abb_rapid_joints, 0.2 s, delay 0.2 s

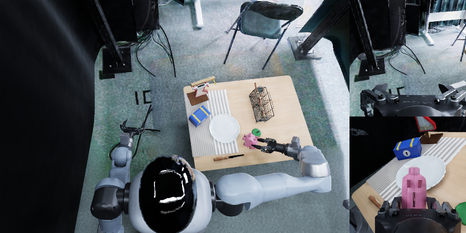R joints -11 12 -88 49 95 33 -76, 277 -516 109, 34 74 -57, 72 -60 -34, 50. L joints 88 -81 -31 -116 -6 30 6, 431 211 118, 82 -12 -56, -15 -99 -1, 103. Camera 33 -9 1393, 31 -2 -95, -2 -100 1
T_ROB_R: MoveAbsJ [-11.2,12.2,-88.1,49.2,94.7,32.9,-76.1], vmax, fine, tool0;
T_ROB_R: g_MoveTo 49.9;
T_ROB_L: MoveAbsJ [87.9,-80.6,-31.2,-116.0,-5.6,30.1,5.6], vmax, fine, tool0;
T_ROB_L: g_MoveTo 103.2;

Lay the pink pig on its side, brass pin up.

T_ROB_R: MoveAbsJ [-26.4,10.0,-80.0,72.4,110.5,28.2,-66.2], vmax, fine, tool0;
T_ROB_R: g_MoveTo 8.9;
